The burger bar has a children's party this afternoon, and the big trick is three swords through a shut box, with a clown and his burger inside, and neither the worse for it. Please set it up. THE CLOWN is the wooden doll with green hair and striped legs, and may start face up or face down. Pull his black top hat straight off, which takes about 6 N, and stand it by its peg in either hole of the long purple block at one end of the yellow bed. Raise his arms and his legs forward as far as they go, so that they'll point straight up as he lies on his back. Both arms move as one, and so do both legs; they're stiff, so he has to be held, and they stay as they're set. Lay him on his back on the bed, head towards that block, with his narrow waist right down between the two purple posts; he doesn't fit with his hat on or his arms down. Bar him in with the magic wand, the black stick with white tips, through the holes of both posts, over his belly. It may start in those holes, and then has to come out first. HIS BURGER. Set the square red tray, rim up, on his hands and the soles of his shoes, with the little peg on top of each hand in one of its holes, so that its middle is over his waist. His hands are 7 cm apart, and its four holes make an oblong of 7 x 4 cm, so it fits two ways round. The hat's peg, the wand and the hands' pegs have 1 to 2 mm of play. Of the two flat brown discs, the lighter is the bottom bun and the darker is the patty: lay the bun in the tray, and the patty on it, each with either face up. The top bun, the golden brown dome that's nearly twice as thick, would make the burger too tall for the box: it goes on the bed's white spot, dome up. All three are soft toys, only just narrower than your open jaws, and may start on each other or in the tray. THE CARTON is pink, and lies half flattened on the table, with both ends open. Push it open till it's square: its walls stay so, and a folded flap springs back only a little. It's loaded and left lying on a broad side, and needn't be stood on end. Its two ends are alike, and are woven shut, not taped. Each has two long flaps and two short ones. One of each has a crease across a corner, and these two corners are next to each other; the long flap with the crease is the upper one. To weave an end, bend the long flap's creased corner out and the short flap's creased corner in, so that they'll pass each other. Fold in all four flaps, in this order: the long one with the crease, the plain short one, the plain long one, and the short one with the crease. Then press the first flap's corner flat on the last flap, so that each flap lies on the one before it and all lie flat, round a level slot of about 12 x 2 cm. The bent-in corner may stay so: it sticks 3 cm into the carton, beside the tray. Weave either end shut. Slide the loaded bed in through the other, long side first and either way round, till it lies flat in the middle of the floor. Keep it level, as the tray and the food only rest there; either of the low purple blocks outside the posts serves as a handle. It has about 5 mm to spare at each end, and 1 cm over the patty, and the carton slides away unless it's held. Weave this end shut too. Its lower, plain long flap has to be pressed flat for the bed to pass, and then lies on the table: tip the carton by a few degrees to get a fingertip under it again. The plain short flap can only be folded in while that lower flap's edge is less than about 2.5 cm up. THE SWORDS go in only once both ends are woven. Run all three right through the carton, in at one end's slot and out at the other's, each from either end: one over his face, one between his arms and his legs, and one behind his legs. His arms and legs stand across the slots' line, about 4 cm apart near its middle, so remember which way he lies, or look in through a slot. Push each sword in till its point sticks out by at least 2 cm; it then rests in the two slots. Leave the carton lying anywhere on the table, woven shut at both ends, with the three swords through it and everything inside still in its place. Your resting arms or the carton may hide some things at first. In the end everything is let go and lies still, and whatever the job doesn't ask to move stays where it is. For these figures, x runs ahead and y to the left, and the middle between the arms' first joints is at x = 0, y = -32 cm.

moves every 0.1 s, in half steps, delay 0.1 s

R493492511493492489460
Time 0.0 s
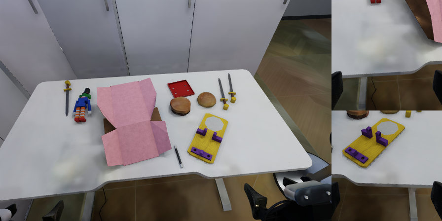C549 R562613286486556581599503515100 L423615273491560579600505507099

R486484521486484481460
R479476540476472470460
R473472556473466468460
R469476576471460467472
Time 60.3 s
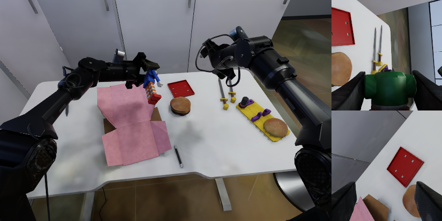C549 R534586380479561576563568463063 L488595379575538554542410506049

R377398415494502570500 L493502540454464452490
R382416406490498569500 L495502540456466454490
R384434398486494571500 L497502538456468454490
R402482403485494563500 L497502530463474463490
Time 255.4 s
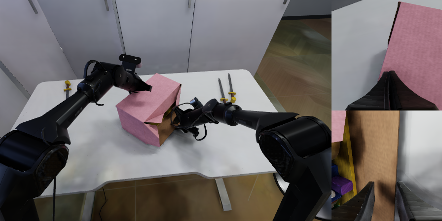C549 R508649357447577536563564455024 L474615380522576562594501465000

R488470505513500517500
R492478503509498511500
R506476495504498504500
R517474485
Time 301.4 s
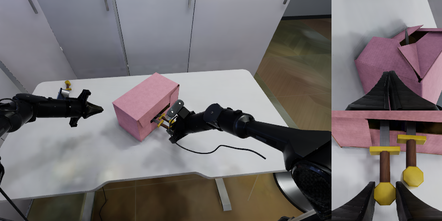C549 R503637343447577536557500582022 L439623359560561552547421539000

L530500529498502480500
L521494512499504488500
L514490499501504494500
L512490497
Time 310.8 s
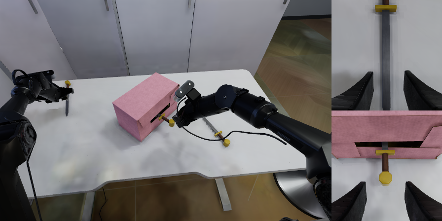C549 R509620347451577541563499577041 L381639388483584551595501531033

R487566507 L487536533
R492546501 L492524519
R492536503 L495520512
R490532503 L497518510
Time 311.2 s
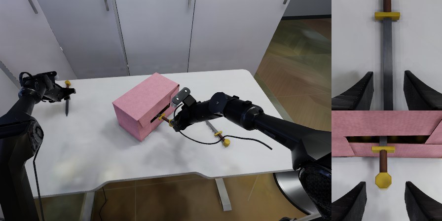C549 R507629349451577541563499577041 L379645394483584551595501531033

R492526499 L498512506
R492524499 L499516506
R492524499 L499516506
R492524501 L499516506
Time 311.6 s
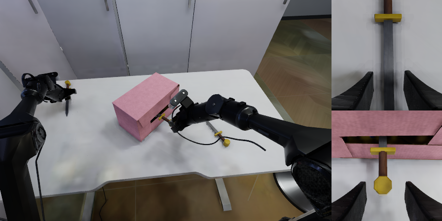C549 R506632350451577541563499577041 L378647396482584551595501531033

R494518499 L502512502
R494516499 L502510500
R492514499 L502510502
R490516501 L502512504
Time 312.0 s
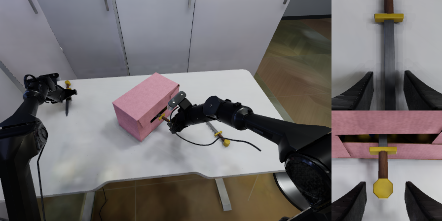C549 R505635351451577541563499577041 L378649396482584551595501531033

R490516503 L502514504
R494510501 L504510500
R496502502 L504504498
L506500499
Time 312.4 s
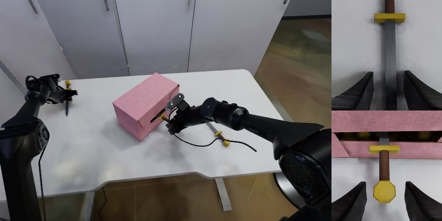C549 R504637351451577541563499577041 L377651397482584551595501531033

L506500499
L506500497
L506502497
L504500496
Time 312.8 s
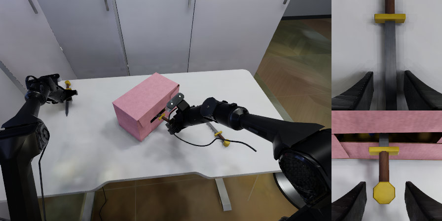C549 R504637351451577541563499577041 L377651397483584551595501531033

L504500498
hold
hold
hold
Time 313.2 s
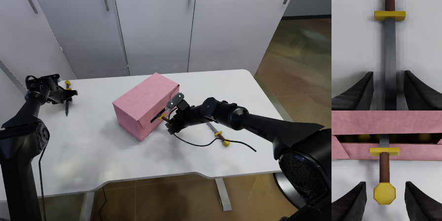C549 R503637351451577541563500577041 L377651397483585550595501531033

R500500498500498500460 L502500500500500500467
R500500498500498500460 L502498500500500500467
R500502498498498500473 L500498500500500500481
R500502498498500500479 L500500500500500500489
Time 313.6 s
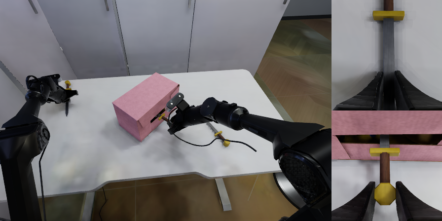C549 R503637351450577541563499578022 L378651397483585550595501531012

R500502498498500500479 L500500500500500500489
R500500498498500500479 L500500500500500500489
R500500498
hold
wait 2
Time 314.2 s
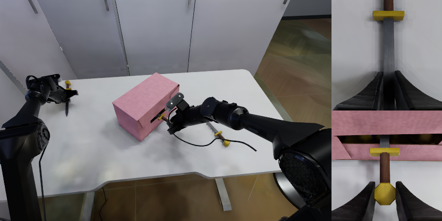C549 R503637351450577540563500578022 L378651397483585550595501531012

R507494493 L500480500
R513486485500502500490 L500460500
R529488470 L504438498504504502490
R544490460 L508422499506504502490
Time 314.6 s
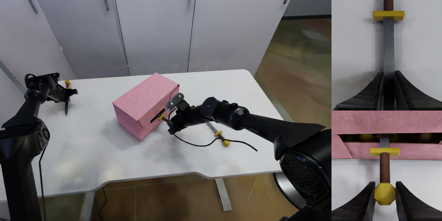C549 R504636350450577540563500578022 L378649397483585549595501531012

R556492457 L521392494512510505490
R556494457 L533368489515516507490
R556494457 L546346480519520508490
R554494456 L557340473521522508490
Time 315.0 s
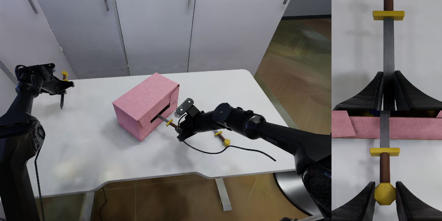C549 R512636343451578539563500578022 L381633395483583554596502527012

R554494456 L564344461521524508490
R554494456 L566348455521524508490
R554494456 L573360442521528510490
R552494454 L582370433519532510490
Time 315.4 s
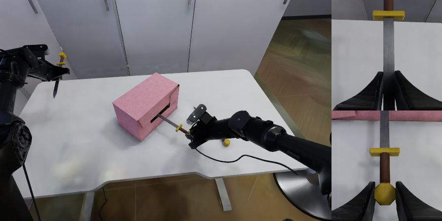C549 R521636336451578540563499577022 L390608389487576564599504515012

R552494454 L599394420517544509490
R552496454 L610410415515552511490
R552498452 L620440412511562511490
R550498452 L624460412507566511490
